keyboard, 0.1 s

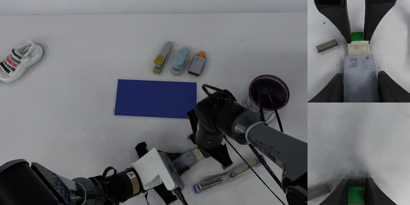R 118 853 298, 2 100 1, 52 0 -86, 14. L 56 855 262, 77 47 43, 49 0 -87, 31. Camera 868, 0 90 44, 100 0 0

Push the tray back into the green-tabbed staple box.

R> a3 s2 x1 L> x6
